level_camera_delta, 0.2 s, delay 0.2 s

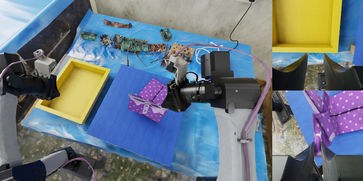R 103 471 201, -66 69 31, 68 35 65, 12. L -354 552 286, 19 83 53, 95 -1 -32, 29. Camera 814, 0 88 47, 100 0 0

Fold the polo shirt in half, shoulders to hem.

R536519540509493498488 L500500500500500500501
